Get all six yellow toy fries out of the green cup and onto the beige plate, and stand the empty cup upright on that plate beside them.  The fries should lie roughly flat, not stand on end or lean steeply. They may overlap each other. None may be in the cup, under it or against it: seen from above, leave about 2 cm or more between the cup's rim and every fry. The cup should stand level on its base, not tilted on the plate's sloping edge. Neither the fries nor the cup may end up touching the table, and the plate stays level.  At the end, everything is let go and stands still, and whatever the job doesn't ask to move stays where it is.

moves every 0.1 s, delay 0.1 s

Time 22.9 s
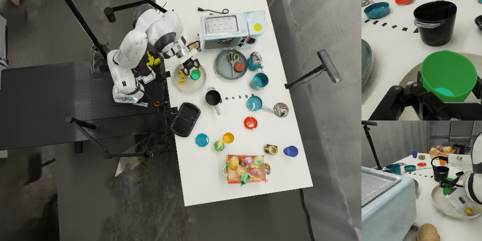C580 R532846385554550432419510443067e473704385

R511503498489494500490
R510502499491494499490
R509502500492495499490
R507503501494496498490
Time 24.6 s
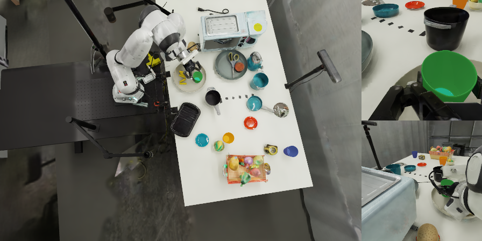C580 R536850383559541430424499435067e478711390

hold
hold
hold
R499500500500500500521
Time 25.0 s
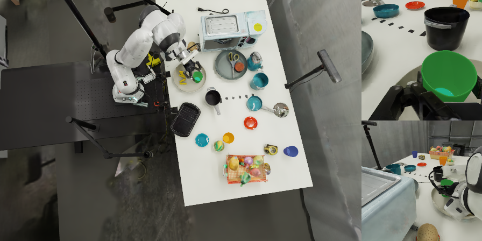C580 R536850384559541430424500435067e478711390

R499500500500500500521
R499500500500500500521
R499500500500500500514
R500498500500500500506
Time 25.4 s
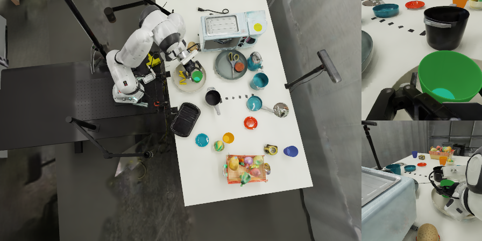C580 R535851383559541430424500435084e478711390

R500497500
R500497500
R500497500
R500497500
R500497500
R500497500
R500497500
R496495503
R492493506
R483485515
R474478522
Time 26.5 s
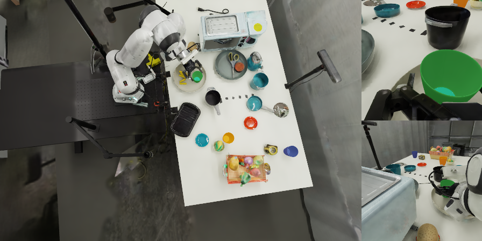C580 R535851385560541431424501435087e477711391

R466466527500496502500
R461456530501492504500
R457456524501489506500
R455459517502488507500
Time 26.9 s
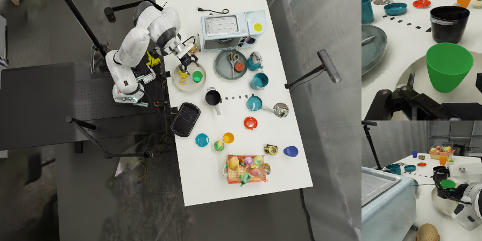C580 R528844395563543435428502431087e472706392

R457467511502488507500
R454477507503488508500
R451484506503488508500
R448489506503487508500
